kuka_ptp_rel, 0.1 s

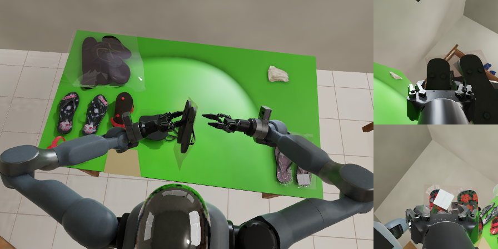R joints -155 -26 91 96 119 -5 -71, 401 -75 352, 1 97 26, 64 20 -74, 88. L joints -12 -28 81 -106 -112 -18 40, 439 2 276, 34 -93 13, -73 -18 66, 71. Camera 45 -17 1257, 34 1 -94, 7 -100 1

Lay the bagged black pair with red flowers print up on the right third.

R: PTP_REL {A1 0.19, A2 -0.55, A3 0.16, A4 1.14, A5 0.54, A6 0.55, A7 1.64}
R: GRIP(86.7)
L: GRIP(30.5)
